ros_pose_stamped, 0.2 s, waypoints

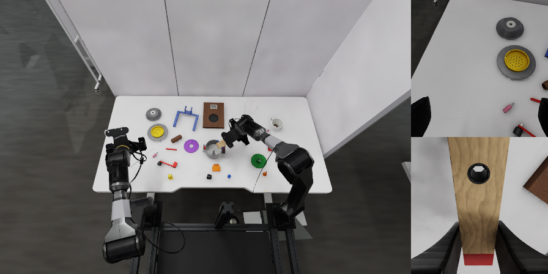R 364 -108 113, 29 1 -96, 81 54 24, 30. L 239 372 249, 65 19 -74, 26 -96 -2, 99. Camera -151 46 1043, 47 0 -88, 2 -100 1
right_pose: {position: {x: 0.3635, y: -0.1077, z: 0.1134}, orientation: {x: 0.475, y: 0.868, z: 0.072, w: 0.125}}
right_gripper: {position: 0.0298}
left_pose: {position: {x: 0.2385, y: 0.3720, z: 0.2487}, orientation: {x: -0.924, y: -0.120, z: -0.358, w: 0.058}}
left_gripper: {position: 0.0994}

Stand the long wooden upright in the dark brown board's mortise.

right_pose: {position: {x: 0.3916, y: -0.0284, z: 0.1355}, orientation: {x: 0.521, y: 0.817, z: 0.236, w: 0.077}}
right_gripper: {position: 0.0000}
left_pose: {position: {x: 0.2385, y: 0.3722, z: 0.2487}, orientation: {x: -0.924, y: -0.120, z: -0.357, w: 0.058}}
